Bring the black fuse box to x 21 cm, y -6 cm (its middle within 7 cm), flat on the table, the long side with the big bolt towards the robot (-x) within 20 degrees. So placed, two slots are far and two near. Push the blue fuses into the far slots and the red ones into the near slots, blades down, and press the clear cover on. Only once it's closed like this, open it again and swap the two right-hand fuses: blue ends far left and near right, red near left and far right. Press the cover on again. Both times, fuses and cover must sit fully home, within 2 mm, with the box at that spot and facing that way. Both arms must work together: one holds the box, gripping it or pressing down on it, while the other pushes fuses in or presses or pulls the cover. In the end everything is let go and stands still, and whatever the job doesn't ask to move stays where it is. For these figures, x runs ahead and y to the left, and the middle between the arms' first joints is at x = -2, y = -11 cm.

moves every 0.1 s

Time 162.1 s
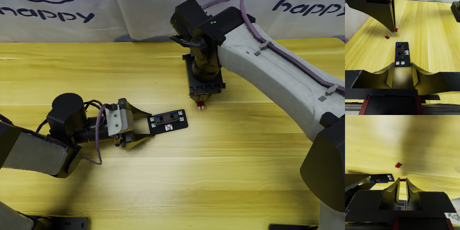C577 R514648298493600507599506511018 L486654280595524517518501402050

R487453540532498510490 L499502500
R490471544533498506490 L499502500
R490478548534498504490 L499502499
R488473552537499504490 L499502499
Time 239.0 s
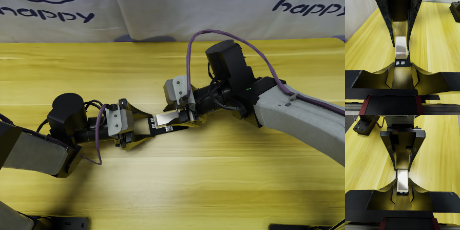C577 R493645282410539479478501597032 L486654280596524517517501401050

R496481508509500505490 L499502501
R496480508509500505490 L499502501
R497482507509500505490 L499502501
R497487507507500504490 L498502501
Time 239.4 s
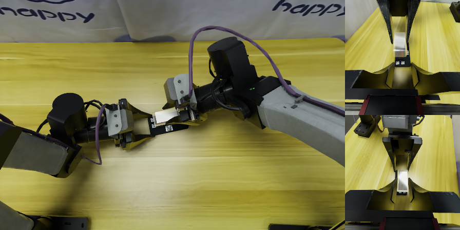C577 R492641283409537481478497597032 L486654280596524517517501401050

R498494505505500502490 L498502501
R498500504503500501490 L498502501
R499501503 L499502501
R500501502 L499502501
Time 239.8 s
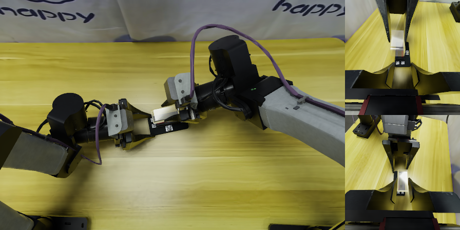C577 R492640284409536482478493597032 L486654280596524517517501401050

R500502501 L499502501
R500502501 L498502501
R501502501 L498502501
R501502501 L498502501
R500502500 L499502501
R500502500 L499502501
R500502500 L499502501
R501502500 L498502501
R501502500 L498502501
R501502500 L498502501
R500502500 L499502501
R500502500 L499502501
R500502500 L499502501
R500483505505502501490 L498502501
R498464510510505504490 L498502501
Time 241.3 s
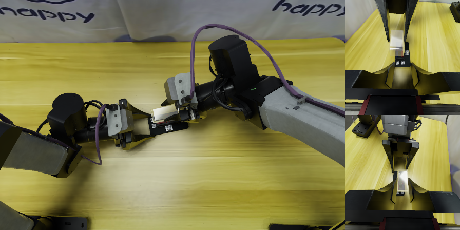C577 R492639284409536482478492597032 L486654280596524517517501401050

R498463521511512503490 L498502501
R499467530511519501490 L499502501
R499479537507525500490 L499502501
R501488539504529500490 L499502501
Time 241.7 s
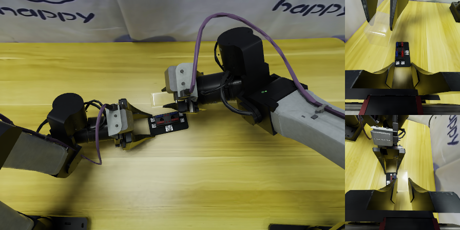C577 R492632291407537500493483598032 L486654280596524517517501401050

R502486539503530503490 L498502501
R501480539504531506490 L498502501
R501474539504531509490 L498502501
R502470538504531511490 L499502501
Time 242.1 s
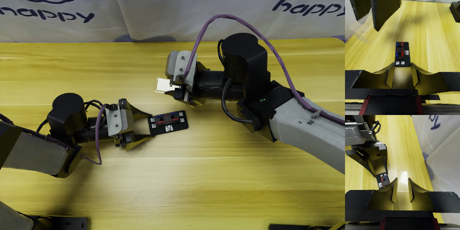C577 R494633300411538524519484597032 L486654280596524517517501401050

R504471535503530513490 L499502501
R506472532502530514490 L499502501
R509483525500530514490 L498502501
R511493520498530514490 L498502501
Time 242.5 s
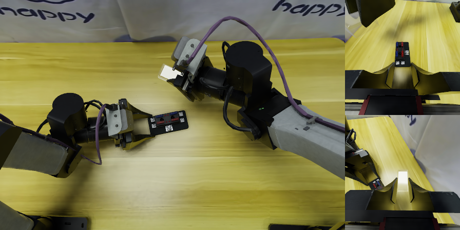C577 R497634306418534546545488589032 L486654280596524517517501401050

R511502514497526512490 L498502501
R509508513497522510490 L499502501
R505509512498515507490 L499502501
R503511509498511505490 L499502501
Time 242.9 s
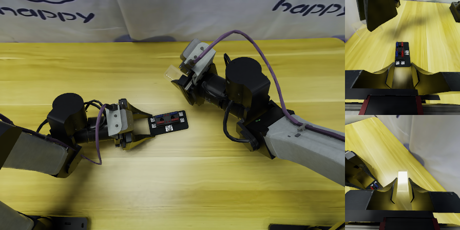C577 R500639307425533557560496580032 L486654280596524517517501401050

R501511506498507503490 L498502501
R500510505499505502490 L498502501
R499511504499504502490 L498502501
R499510504499504501490 L499502501
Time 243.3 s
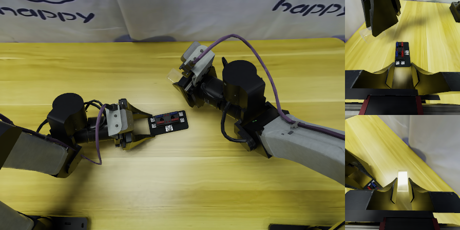C577 R501643307427536558561498579032 L486654280596524517517501401050

R499508504500504502490 L499502501
R499503504501504502490 L499502501
R499503504501503502490 L498502501
R499504503501503502490 L498502501
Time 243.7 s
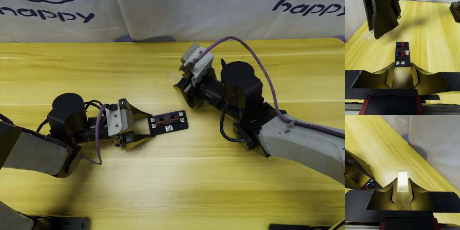C577 R501646307428538558562499579032 L486654280596524517517501401050

R499506503500503502490 L498502501
R499507503500503501490 L499502501
R499504503501503502490 L499502501
R499501504501503502490 L499502501
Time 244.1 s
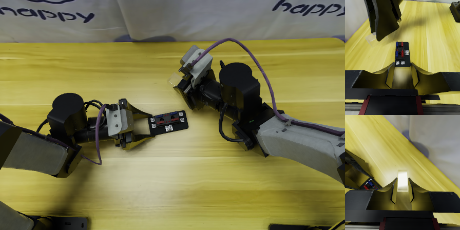C577 R501648307428540557562500579032 L486654280596524517517501401050

R498500504502503502490 L498502501
R498499504502503502490 L498502501
R498499504502504502490 L498502501
R498498504502503502490 L499502501
R499498504501503502490 L499502501
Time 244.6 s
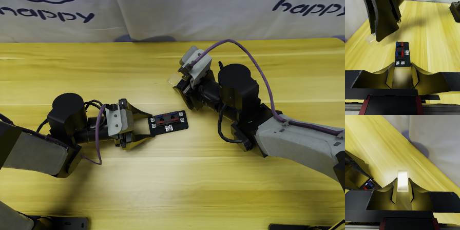C577 R501648307428539558563499578032 L486654280596524517517501401050

R500498503501502502490 L499502501
R500498502 L498502501
L498502501
L498502501
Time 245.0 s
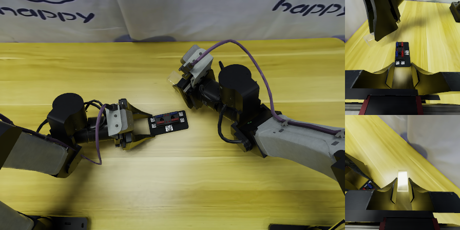C577 R501648308429537560564500577032 L486654280596524517517501401050

L499502501
L499502501
L499502501
R500505499 L498502501
R501509498498500499490 L498502501
R501511498 L498502501
R501510498498500498490 L499502501
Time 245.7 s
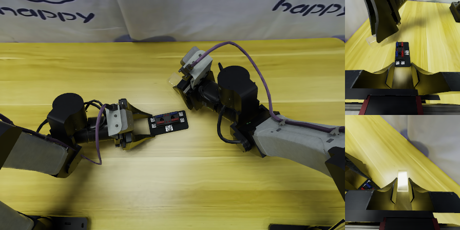C577 R501650308429539559564500577032 L486654280596524517517501401050

R501506498 L499502501
R500504499 L499502501
R500503499499500499521 L498502501
R500502499499500499521 L498502501
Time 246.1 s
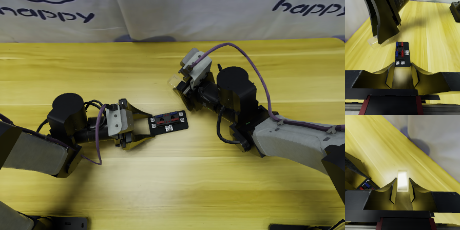C577 R501651307430539559564500577043 L486654280596524517517501401050

R500501499499500499517 L498502501
L499502501
L499502501
L499502501
L498502501
R500500500500499500500 L498502501
L498502501
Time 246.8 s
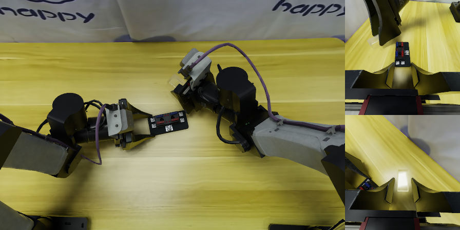C577 R501651307430540559564500577052 L486654280596524517517501401050

R500498501 L499502501
R498474505505500503500 L499502501
R496451508510500506500 L499502501
R491442503508507508500 L498502501
R486438498505513509500 L498502501
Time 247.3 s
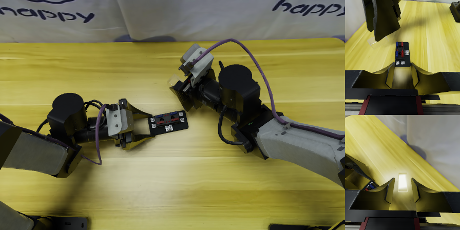C577 R499643307430535562566500575052 L486654280596524517517501401050

R485457489498519507479 L498502501
R490477484493524505479 L499502501
R498489484491528503486 L499502501
R504491485491531503500 L499502501
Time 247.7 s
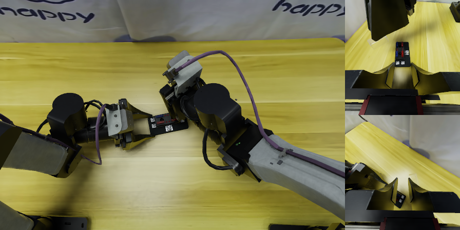C577 R493639299440538571578506563031 L486654280596524517517501401050

R508488484494533504500 L498502501
R511486483496534504500 L498502501
R513487484500533503500 L498502501
R516488485502531502500 L499502501
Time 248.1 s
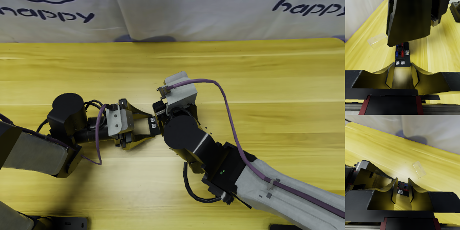C577 R493640290461544581591508540031 L486654280596524517517501401050

R514486495503524503500 L499502501
R513489502503518502500 L499502501
R510492507502513501500 L498502501
R507496506502509500500 L498502501
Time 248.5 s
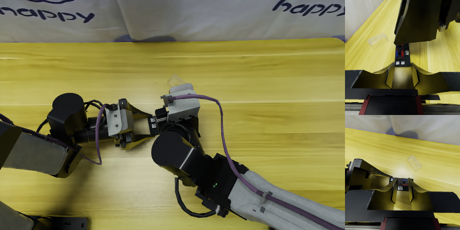C577 R496641288474544586596506526031 L486654280596524517517501401050

R504500505501506499500 L498502501
R503504504500504499500 L499502501
R501504503500503499500 L499502501
R501504503500502498500 L499502501
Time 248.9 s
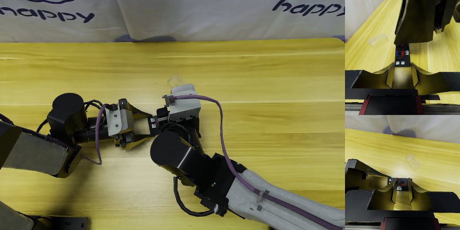C577 R497643288476544587597506524031 L486654280596524517517501401050

R501504503 L498502501
R501505503500502498500 L498502501
R501506503500502497500 L498502501
R501503503 L499502501
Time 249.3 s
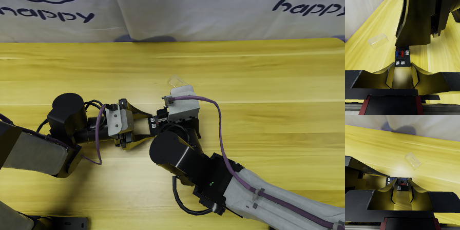C577 R498645288477546586597504524031 L486654280596524517517501401050

R500500503 L499502501
R500497504 L499502501
R500497504 L498502501
R500497504 L498502501
R500497504 L498502501
R500497503 L499502501
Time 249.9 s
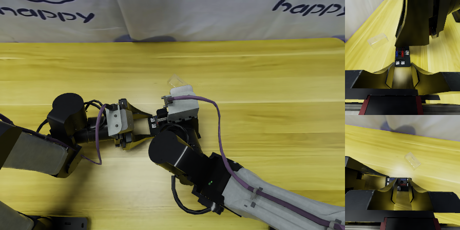C577 R498645288478546586597503523031 L486654280596524517517501401050

R500498502 L499502501
L499502501
L498502501
L498502501
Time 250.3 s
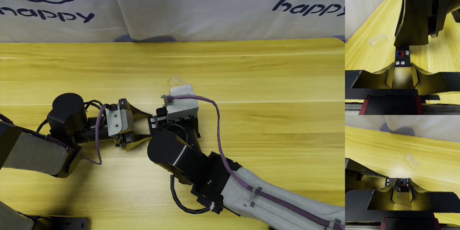C577 R498645288479545587598502522031 L486654280596524517517501401050

L498502501
L499502501
L499502501
R499501500 L499502501
R498502500 L498502501
R498502500 L498502501
L498502501
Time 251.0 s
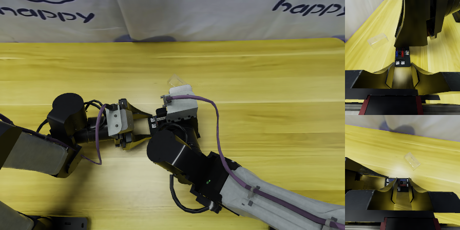C577 R498646288480546587598502522031 L486654280596524517517501401050

L499502501
R498499500 L499502501
R498499500 L499502501
R499499501 L498502501
L498502501
L498502501
L499502501
L499502501
L499502501
R499499501500501502500 L498502501
L498502501
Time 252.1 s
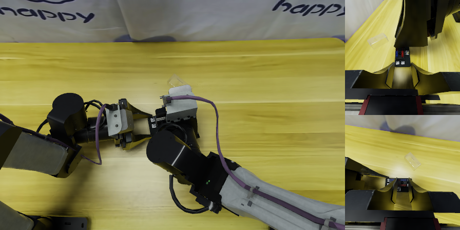C577 R497646288479545587598503522031 L486654280596524517517501401050

L498502501
L499502501
L499502501
L499502501
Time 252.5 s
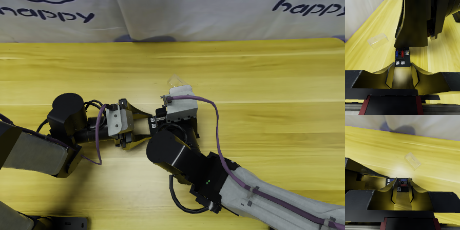C577 R497646288479545587598504521031 L486654280596524517517501401050

L498502501
L498502501
L498502501
L499502501
R501502500500501499500 L499502501
R501506500 L499502501
R502508500499501498500 L498502501
R503509499499500497500 L498502501
R502507499 L498502501
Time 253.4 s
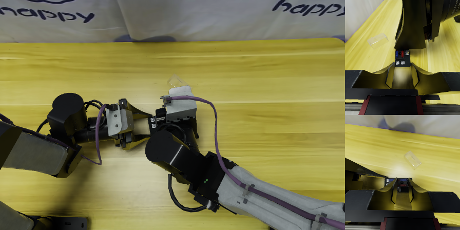C577 R497648288481546586598502521031 L486654280596524517517501401050

R502506499499500498500 L499502501
R502504499 L499502501
R502503499 L499502501
R502503499 L498502501
R502503499 L498502501
R502503499 L498502501
R502503499 L499502501
R502502499 L499502501
R502503499 L499502501
R502502499 L498502501
R502502499 L498502501
R502502499 L498502501
R502502499 L499502501
R502502499 L499502501
R501502499 L499502501
R501502499 L498502501
R502502499 L498502501
R502502499 L498502501
R502502499 L499502501
R502502499 L499502501
R502502499 L499502501
R502502499 L498502501
R501502499 L498502501
R501502499 L498502501
R501502499 L499502501
R501502499 L499502501
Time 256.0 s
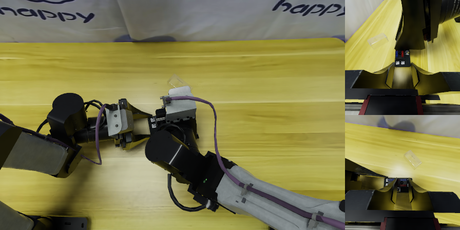C577 R497649288481547586598502521031 L486654280596524517517501401050

R501502499499500499477 L499502501
R501502499499500499477 L498502501
R500502499499499499486 L498502501
R499502498499499500491 L498502501
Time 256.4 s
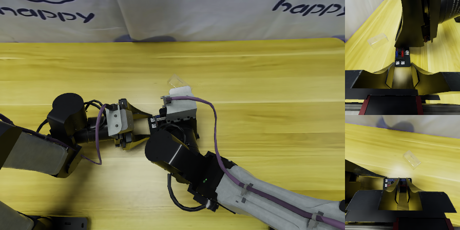C577 R498649289482546587598501520018 L486654280596524517517501401050

R499502498499499500491 L499502501
R499502498499499500491 L499502501
R499502498 L499502501
R499502499 L498502501
R499502499 L498502501
R499502499 L498502501
R499502499 L499502501
R499502499 L499502501
R499502499 L498502501
L498502501
L498502501
L499502501
L499502501
L499502501
L498502501
R499497500 L498502501
R499493500501500501490 L498502501
R497488501501500503490 L499502501
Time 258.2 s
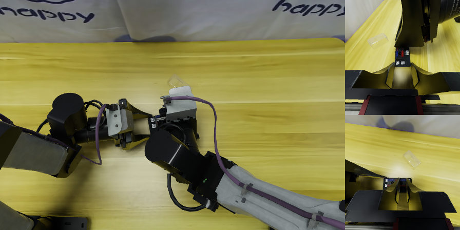C577 R498649289482546587598501520018 L486654280596524517517501401050

R496483501502500504490 L499502501
R496479502503500505490 L499502501
R495474502503500507490 L498502501
R495471502504500507490 L498502501
R494469502504500508490 L498502501
R495470503504500507490 L498502501
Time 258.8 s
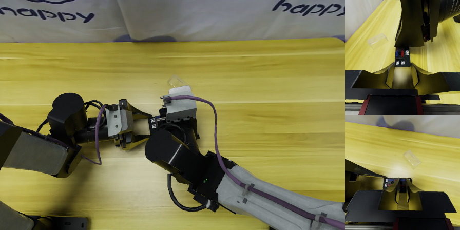C577 R498649288482548586598501520018 L486654279596524516516501401050

R495470503505500508490 L498502502
R495470504505501508490 L498502502
R495470504505501508490 L498502502
R495470504505501508490 L498502502
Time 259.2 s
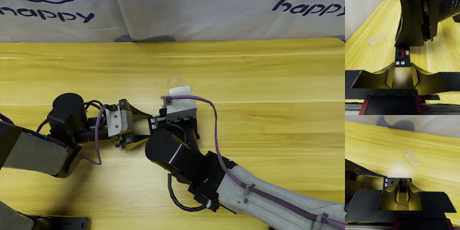C577 R498648288481548586598501521018 L486654279596524515516501401050

R495470504505501508490 L498502503500497501490
R494472504505501508490 L498502503500497501490
R494478504505501507490 L498502503500497501490
R497490503503501504490 L498503502500497502490
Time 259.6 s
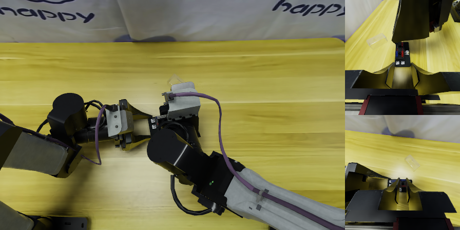C577 R497642288479545587598506521018 L486654279596524515516501401050

R498497502502501502490 L498503503500497502490
R498497502502501502490 L498503503500497501490
R498498502 L497502504500497501490
R500499502 L497502503500497501490
